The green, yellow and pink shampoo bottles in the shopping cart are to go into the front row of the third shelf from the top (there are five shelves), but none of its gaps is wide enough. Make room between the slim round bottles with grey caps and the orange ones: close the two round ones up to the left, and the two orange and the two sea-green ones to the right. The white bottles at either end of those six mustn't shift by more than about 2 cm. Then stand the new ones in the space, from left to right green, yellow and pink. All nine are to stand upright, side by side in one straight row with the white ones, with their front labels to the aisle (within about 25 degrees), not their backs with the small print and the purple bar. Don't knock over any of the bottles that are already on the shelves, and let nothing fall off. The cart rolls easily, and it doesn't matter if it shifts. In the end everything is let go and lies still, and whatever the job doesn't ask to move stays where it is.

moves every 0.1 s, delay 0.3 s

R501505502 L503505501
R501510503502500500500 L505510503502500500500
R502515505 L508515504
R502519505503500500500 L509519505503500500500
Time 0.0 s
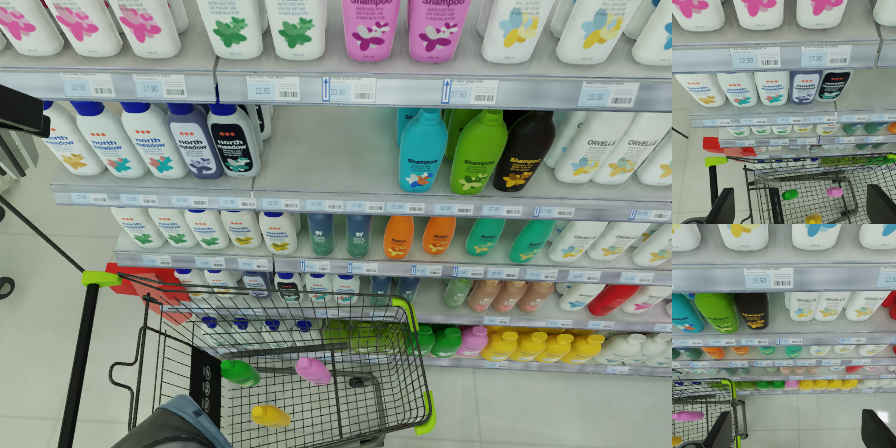C559 R596588321503588548600499494088 L416587331504587549600499493087

R503520506503500500500 L511520506503500500500
R503521506504500500500 L511521506503500500500
R503521506504500500500 L511521506504500500500
R503520506503500500500 L510520505503500500500
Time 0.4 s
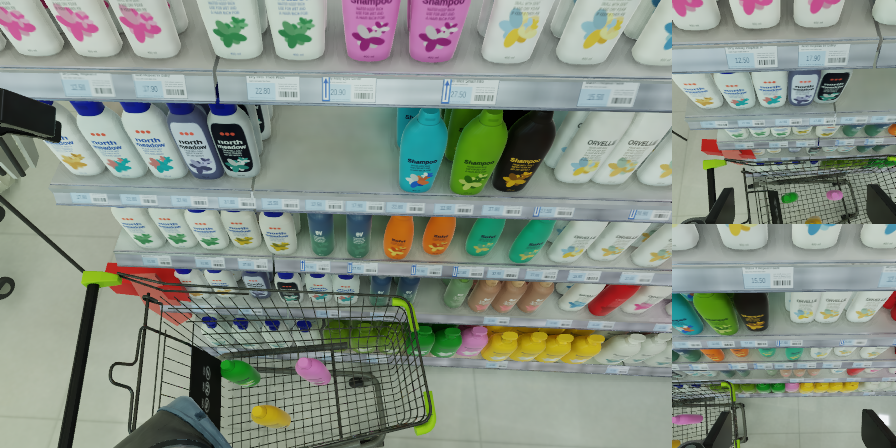C559 R596591323503587549600499494088 L417591332504586550600499493087

R503520506503500500500 L510520505503500500500
R503520506503500499500 L511520505503500500500
R503521506503500499500 L511521506503500500500
R503521506503500499500 L511521506503500500500
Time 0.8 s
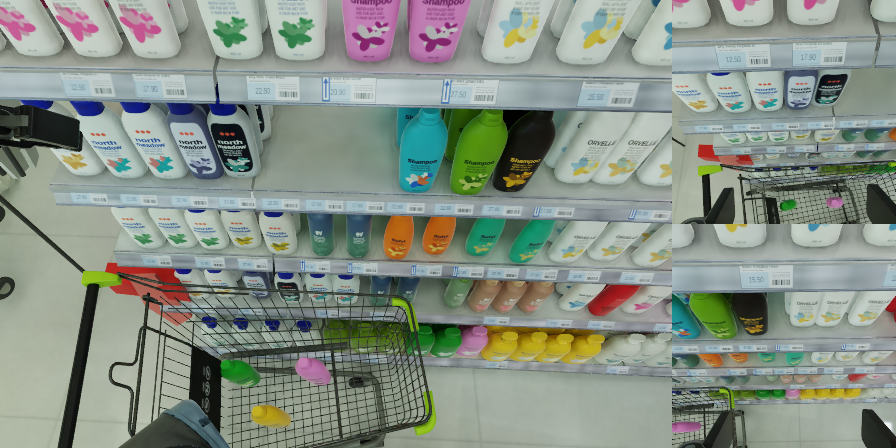C559 R597596324503586552600500495088 L420596334504585553600499493087

R504521506504500500500 L511521506504500500500
R504521506504500500500 L511521506504500500500
R504521506504500500500 L511522506504500499500
R503520506503500500500 L511520505503500499500
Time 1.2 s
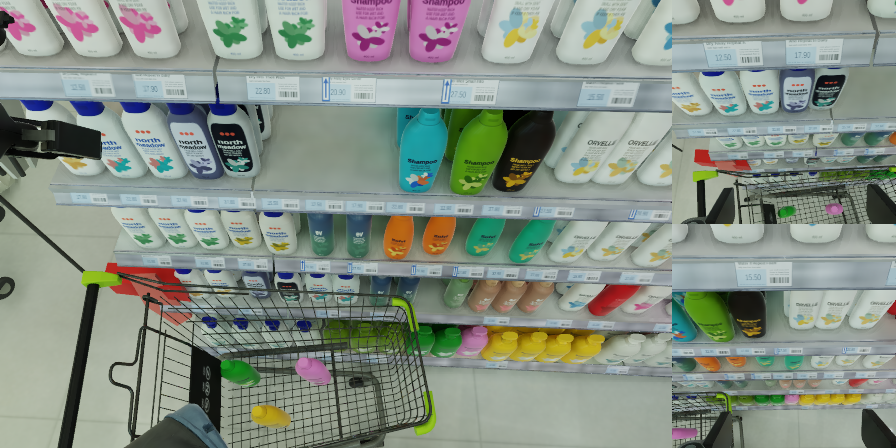C559 R598602326504584554600499495088 L423601335504583555600499493087

R503520506 L511520505503500499500
R503520506503500500500 L511520505
R503521506 L511520505503500500500
R503522506503500500500 L511521506503499500500
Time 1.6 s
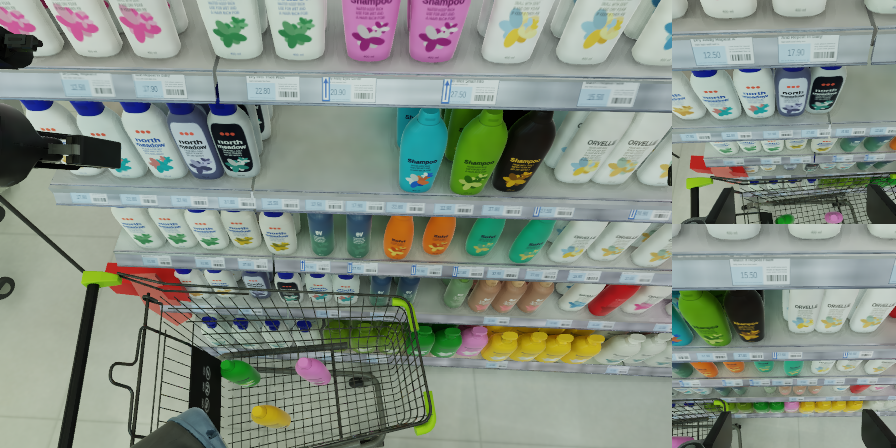C559 R598606327504582556600499495088 L425606336505582557600499493087

R503522506503500500500 L511522506503499500500
R503522506504500500500 L511522506503499500500
R503522506504500500500 L511522506503500500500
R502521506503500500500 L510520505503500500500
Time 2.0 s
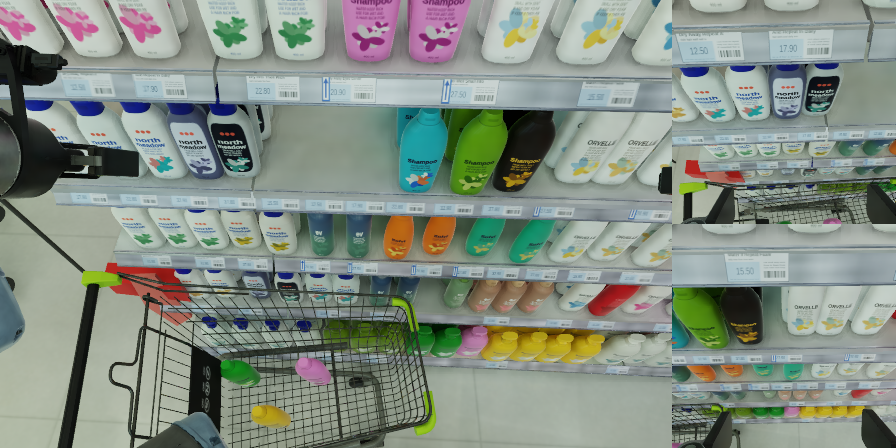C559 R599611329504581559600500495088 L428611338505580560600499493087

R502521506503500500500 L510521505503500500500
R502521506 L510521505503500500500
R503521506503500500500 L510521506503500500500
R503521506503500499500 L511522506503500500500
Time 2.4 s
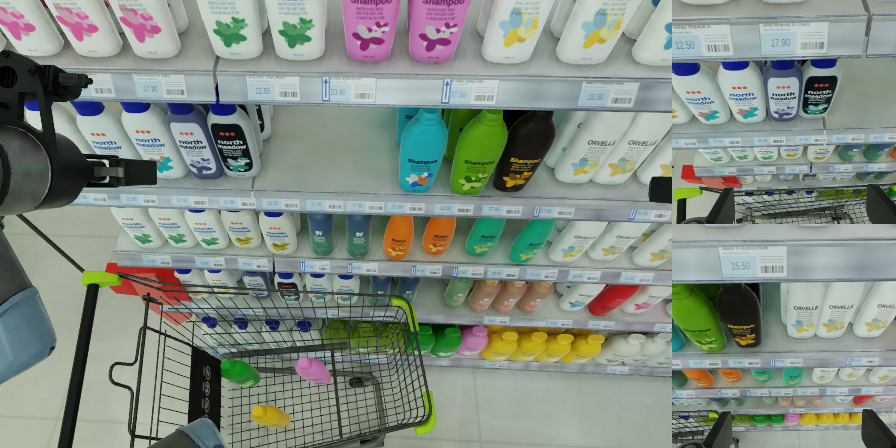C559 R600616330504579561600500494088 L430615339505579561600499493087

R503522506504500499500 L511522506503500500500
R503522506504500499500 L511522506503500500500
R503522506503500500500 L511522506504500499500
R503520505503500500500 L510520505503500499500
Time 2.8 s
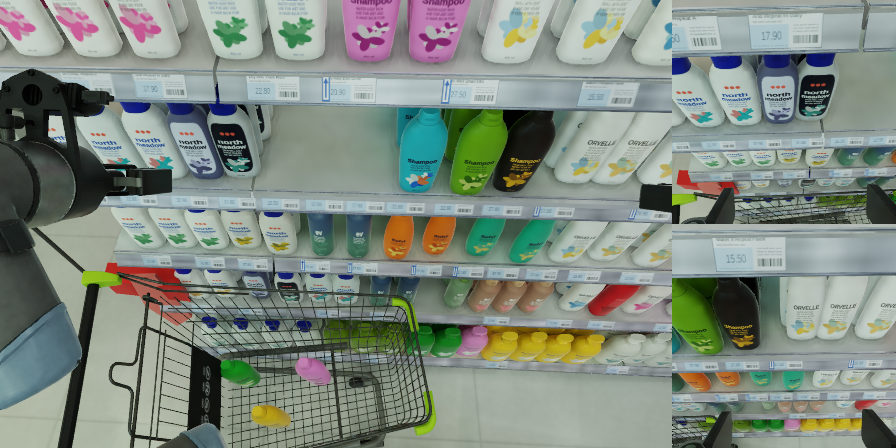C559 R600621331504578563600500495088 L433620341505577563600500493087

R503520505 L510520505503500499500
R503521506503500500500 L510521505503500500500
R503521506503500500500 L511521505503500500500
R503522506503500500500 L511522505503500500500
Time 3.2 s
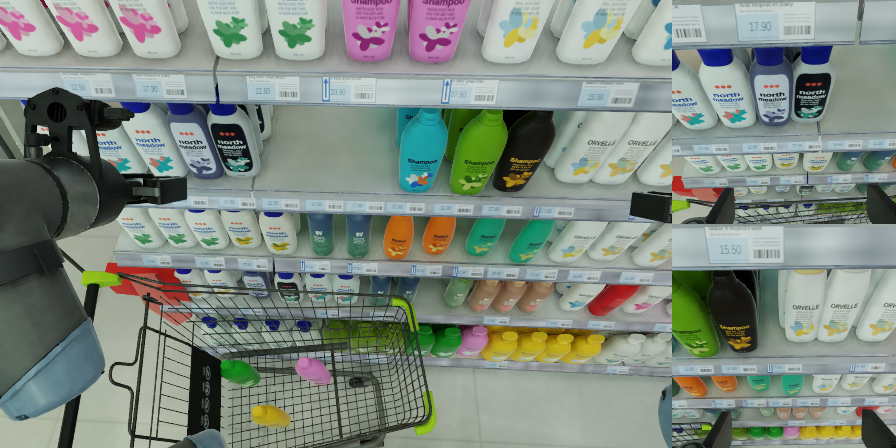C559 R601626333504576565600500495088 L435626342505575566600499493087

R503522506503500500500 L511522506503500500500
R503522506503500500500 L511522506503499500500
R503522506504500500500 L511522506503499500500
R503520505503500500500 L510520505503499500500
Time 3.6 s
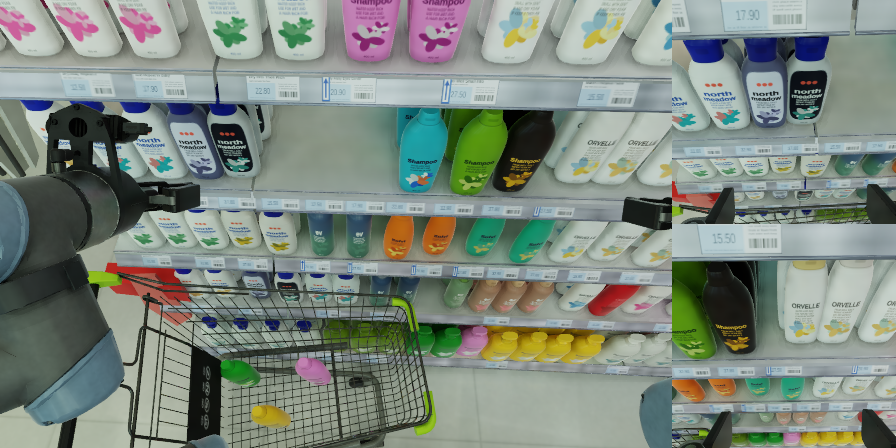C559 R601631334504574567600500495088 L438630343505574568600499493087

R503520505503500500500 L510520505503500500500
R503520505503500499500 L511520505503500500500
R503521506503500499500 L511521505503500500500
R503522506503500499500 L511522505503500500500
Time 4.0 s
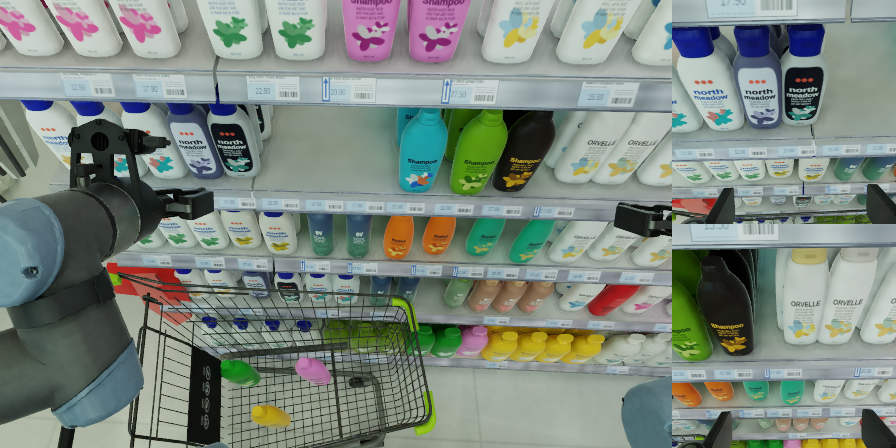C559 R602635336504572569600500495088 L440635345505572569600500494087

R503522506503500500500 L511522505503500499500
R503522506503500500500 L511522505503500499500
R503522506504500500500 L511522505504500499500
R503520505503500500500 L510520505503500500500
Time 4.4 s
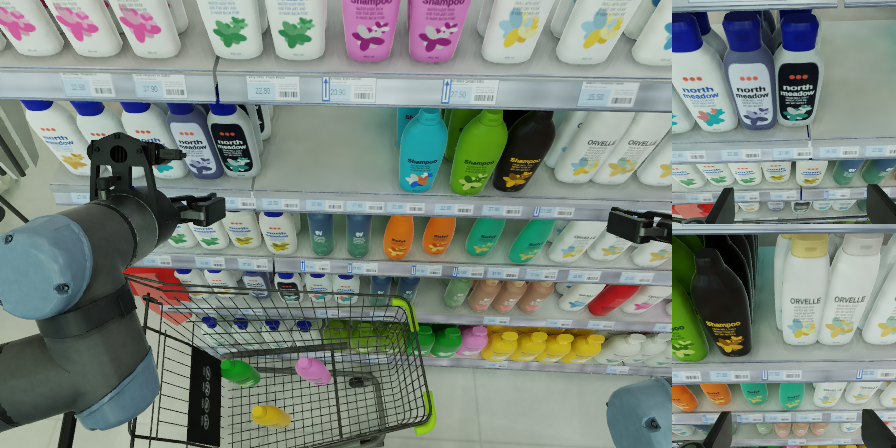C559 R603641338504570571600500495087 L443641346505570572600500494087

R503520505503500500500 L510520505503500500500
R503520505503500500500 L510520505503500500500
R503521505503500500500 L511521505503500500500
R503521506503500500500 L511521505503500500500
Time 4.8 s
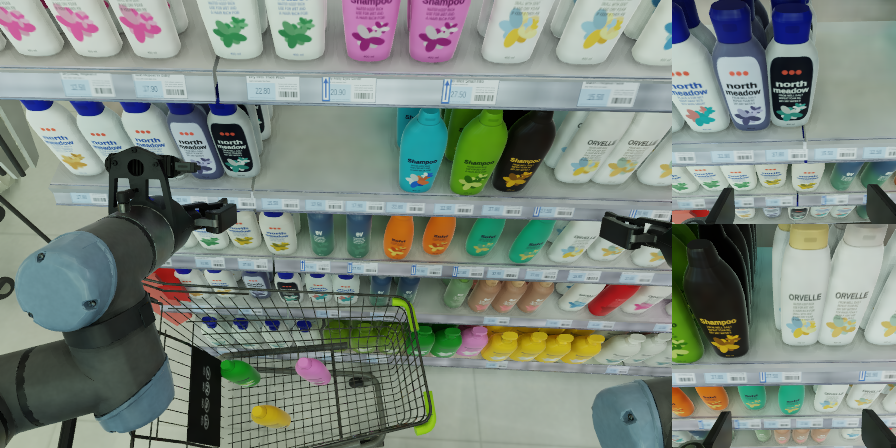C559 R603646339504568573600500495087 L446646348505568573600500493087

R503522506503500500500 L511522505503500500500
R503522506503500500500 L511522506503500500500
R503522506504500500500 L511522506503500500500
R503520505503500500500 L510520505503499500500
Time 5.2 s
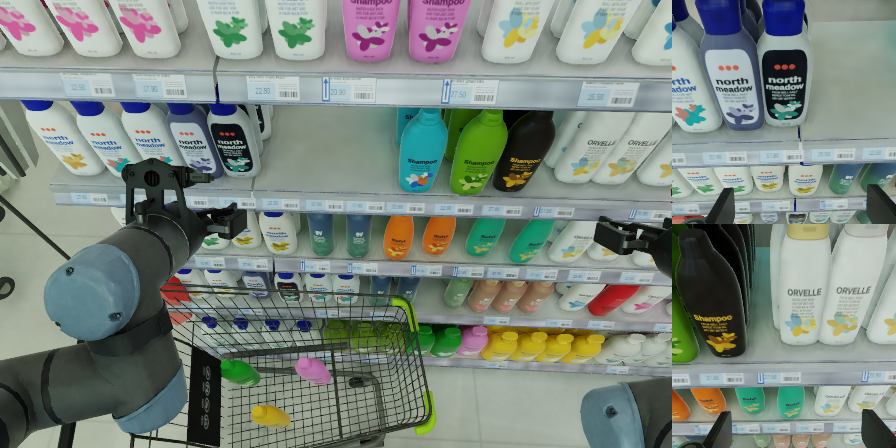C559 R604650340504567574600500495087 L448650349505566575600500493087

R503520505503500499500 L510520505503499500500
R503520505503500499500 L511520505503499500500
R503521505503500499500 L511521505503500499500
R503521505503500500500 L511521505503500499500
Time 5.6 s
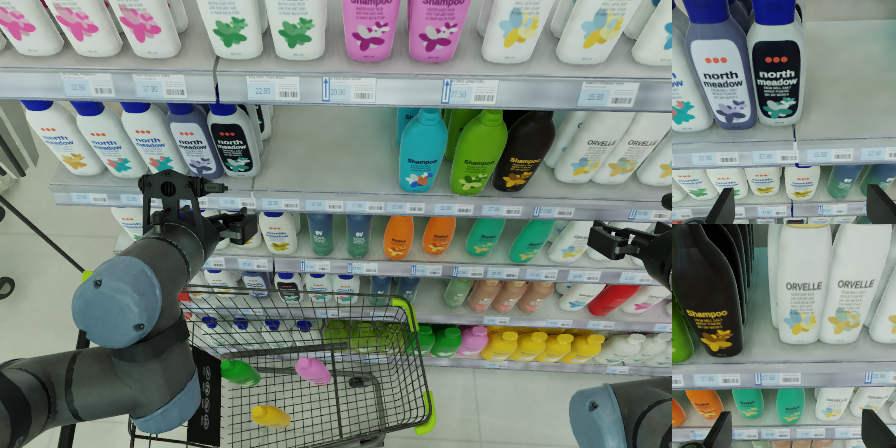C559 R605655342504564576600500495087 L450655350505564577600500494087

R503521505503500500500 L511521505504500499500
R503521506503500500500 L511522505504500500500
R503522506504500500500 L511522505504500500500
R503520505503500500500 L510520505503500500500
